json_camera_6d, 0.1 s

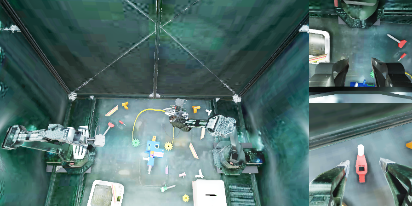R 158 35 1312, 20 -41 89, 96 25 -10, 46. L -334 217 951, 6 43 90, -1 -90 44, 40. Camera 1231, 2 -44 -90
{"right": {"position": [0.158, 0.035, 1.312], "rotation": [0.177, -0.876, -0.449, 0.963, 0.248, -0.102], "gripper": 0.046}, "left": {"position": [-0.334, 0.217, 0.951], "rotation": [-0.998, 0.038, 0.053, -0.011, -0.900, 0.436], "gripper": 0.040}}

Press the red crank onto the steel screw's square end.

{"right": {"position": [0.157, 0.036, 1.327], "rotation": [0.174, -0.877, -0.448, 0.964, 0.245, -0.104], "gripper": 0.045}, "left": {"position": [-0.334, 0.217, 0.951], "rotation": [-0.998, 0.038, 0.053, -0.012, -0.900, 0.436], "gripper": 0.041}}
